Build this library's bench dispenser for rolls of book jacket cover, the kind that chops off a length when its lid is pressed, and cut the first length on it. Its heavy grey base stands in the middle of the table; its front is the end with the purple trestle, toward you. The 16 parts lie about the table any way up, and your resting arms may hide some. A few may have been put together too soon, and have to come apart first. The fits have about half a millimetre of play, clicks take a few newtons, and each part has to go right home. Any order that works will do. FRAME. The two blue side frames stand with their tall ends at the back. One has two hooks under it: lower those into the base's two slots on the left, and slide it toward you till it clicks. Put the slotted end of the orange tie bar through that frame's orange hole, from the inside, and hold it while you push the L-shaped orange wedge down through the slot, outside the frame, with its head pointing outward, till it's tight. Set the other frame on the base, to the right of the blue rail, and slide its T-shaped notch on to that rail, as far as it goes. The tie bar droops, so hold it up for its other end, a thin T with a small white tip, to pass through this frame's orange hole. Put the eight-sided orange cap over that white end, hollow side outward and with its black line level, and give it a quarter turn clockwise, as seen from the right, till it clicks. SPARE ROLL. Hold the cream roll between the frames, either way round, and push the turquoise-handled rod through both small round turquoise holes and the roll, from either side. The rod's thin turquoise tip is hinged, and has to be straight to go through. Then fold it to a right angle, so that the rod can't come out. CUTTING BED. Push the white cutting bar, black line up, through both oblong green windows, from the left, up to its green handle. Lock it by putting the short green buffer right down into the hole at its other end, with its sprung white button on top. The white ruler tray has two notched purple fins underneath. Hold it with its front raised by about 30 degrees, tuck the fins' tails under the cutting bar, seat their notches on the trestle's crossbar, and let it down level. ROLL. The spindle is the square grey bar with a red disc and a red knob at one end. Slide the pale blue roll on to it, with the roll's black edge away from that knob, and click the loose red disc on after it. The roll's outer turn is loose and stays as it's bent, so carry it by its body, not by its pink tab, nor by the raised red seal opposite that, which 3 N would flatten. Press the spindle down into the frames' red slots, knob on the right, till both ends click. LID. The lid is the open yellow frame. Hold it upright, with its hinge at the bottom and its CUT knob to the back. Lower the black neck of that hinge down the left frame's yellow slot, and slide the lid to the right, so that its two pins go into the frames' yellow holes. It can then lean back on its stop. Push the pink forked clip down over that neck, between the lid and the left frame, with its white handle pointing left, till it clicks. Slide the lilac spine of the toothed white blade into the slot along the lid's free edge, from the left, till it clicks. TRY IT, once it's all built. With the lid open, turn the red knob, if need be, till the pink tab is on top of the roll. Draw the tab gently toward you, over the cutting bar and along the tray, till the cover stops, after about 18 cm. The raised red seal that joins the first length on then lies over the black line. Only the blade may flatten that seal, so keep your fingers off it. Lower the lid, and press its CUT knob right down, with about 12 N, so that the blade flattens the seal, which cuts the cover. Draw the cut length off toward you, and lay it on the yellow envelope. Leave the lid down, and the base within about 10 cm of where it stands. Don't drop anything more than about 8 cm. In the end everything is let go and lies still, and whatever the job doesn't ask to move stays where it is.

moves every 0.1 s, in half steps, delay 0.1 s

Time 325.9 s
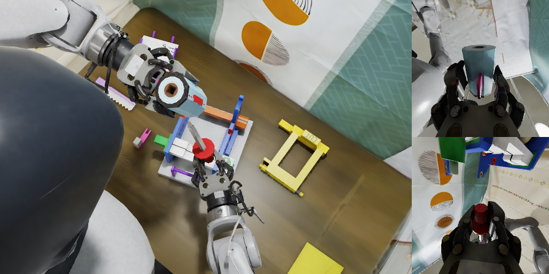C571 R502731327478516596405519475026e533707189 L494665326581511442558470576059e364662354

L494532499476502508490e499502498
L496528498480502507490e499500498
L497522500485500506490
L497512500490500503490
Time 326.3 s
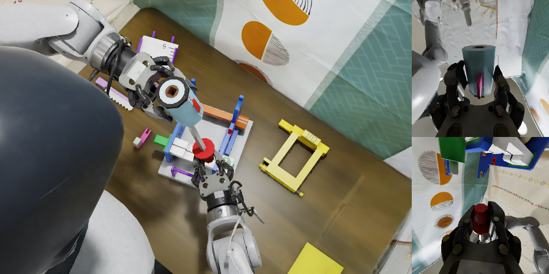C571 R502731327478516596405519475026e533707189 L494670326580506440560484579059e364663354

L497512500491502502490
L497514500490502503490
L499518498488500504490
L498518497488502504490
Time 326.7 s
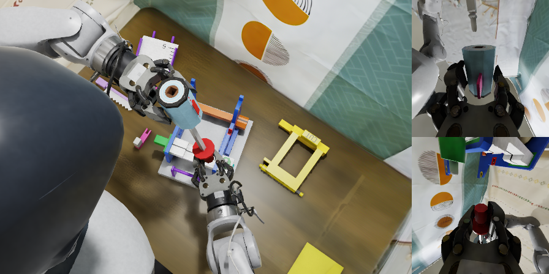C571 R502731327478516596405519475026e533707189 L493673325580503439561490579059e364665354

L499514498492502503490
L500508500
hold
hold
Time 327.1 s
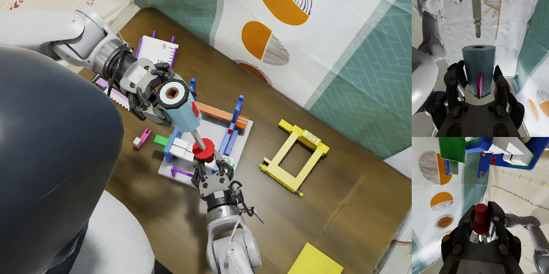C571 R502731327478516596405519475026e533707189 L493674325579502439561494579059e364665354

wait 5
L500506500
L502512499499498498490
L502510499
L500510497
L503510498500498500490
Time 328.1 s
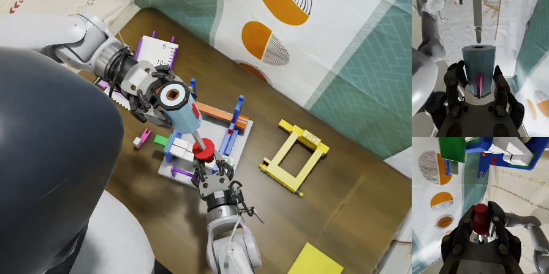C571 R502731327478516596405519475026e533707189 L493676325580501439561494579059e364666354

L503508498
L500504497
hold
hold
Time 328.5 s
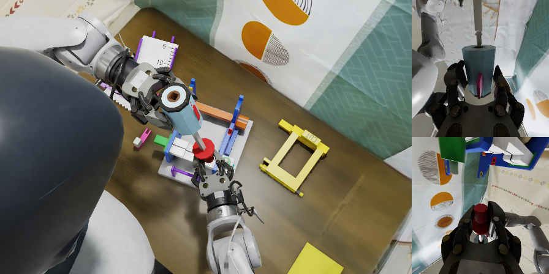C571 R502731327478516596405519475026e533707189 L493677325580501440560494580059e364667354

hold
L502504499
L502508499503504500490
L502510499
L503510500502502499490
L502506499
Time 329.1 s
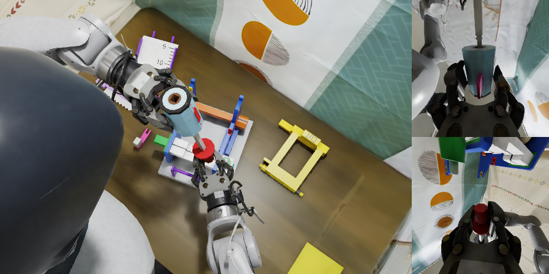C571 R502731327478516596405519475026e533707189 L494679325579502438562493579059e365667354

hold
hold
hold
L500504500
L502508499
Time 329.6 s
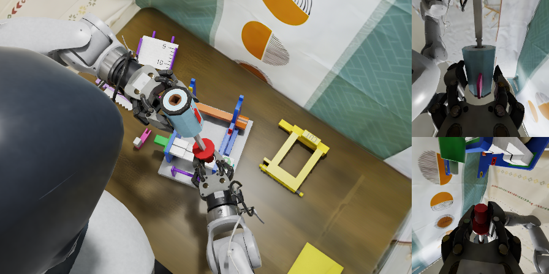C571 R502731327478516596405519475026e533707189 L494680324579502438562493578059e366668354

L503512498
L504512499
L503512500
L503512500
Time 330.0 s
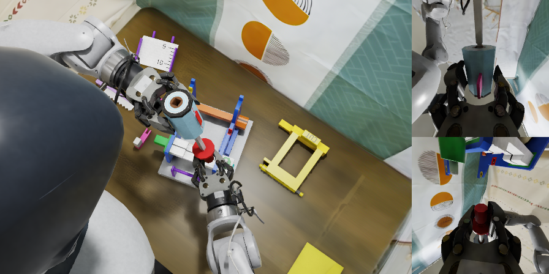C571 R502731327478516596405519475026e533707189 L494682324578502438562493578059e366669354

L503508500
L502504499
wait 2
L503502500501502502490
L504502502
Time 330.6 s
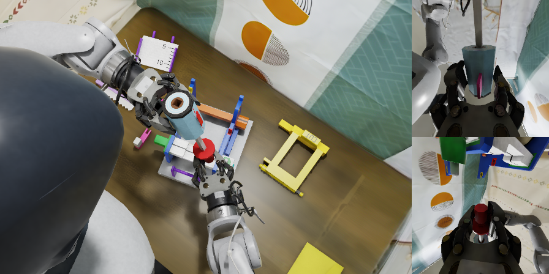C571 R502731327478517596405519475026e533707189 L495682324578502438562493578059e367669354

hold
L502502499
hold
L500502497
L499504498
L496504498
L497504500
L498504501e500488503
L500506503e501488504
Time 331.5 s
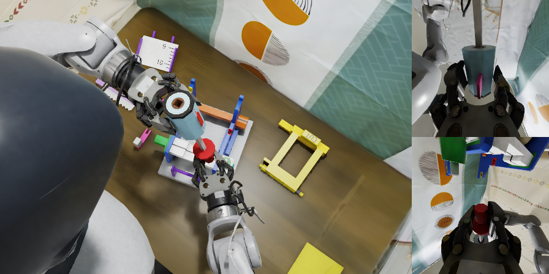C571 R502731327478517596405519475026e533707189 L495682324578501438562493578059e367669354

L500506503
R503506500 L501498504
R503506500 L501498502
R503504500
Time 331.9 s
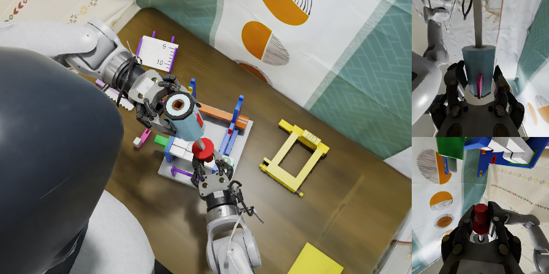C571 R502730327478516596405519475026e533707189 L495684324578502437563493578059e368668355

R502504499
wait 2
L503510500
L506524498
L508534497
L508538497
L506536495
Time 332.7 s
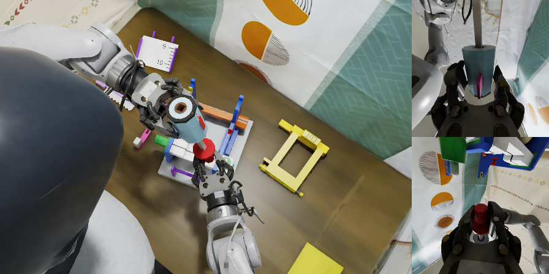C571 R502731327478517596405519475026e533707189 L496688324578502437563492578059e369670355

L506540495
R496490501 L508546494
R492484503 L508550494
R488478504506496501490 L506556495502498506490
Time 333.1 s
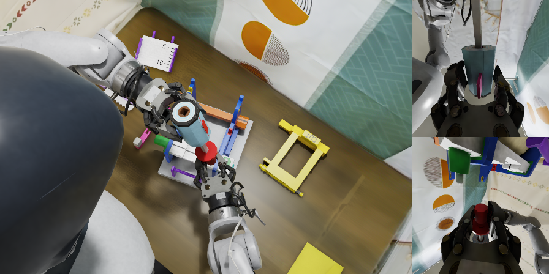C571 R504734326479520596405519476026e533706189 L498691323578499437563492578059e372673355

R486472505507496502490 L506562495503498508490
R485466506510496503490 L505570496503498508490e513508500
R480460507510496503490 L503574498504498509490e513508500
R479456508512494503490 L500570497507498512490
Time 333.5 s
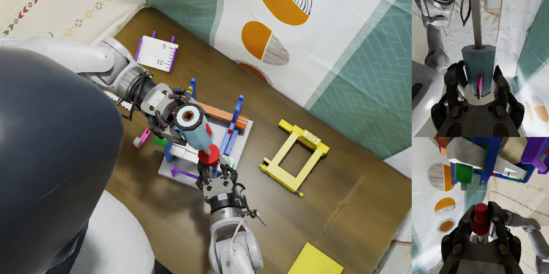C571 R505738325480523595405519476026e534706189 L499695322578496438562492578059e374675355

R479450508514494502490 L502568499507498512490
R479450508512494503490 L500500500500500500490
R485466506510496503490 L500500500500500500490
R497490502 L502494503
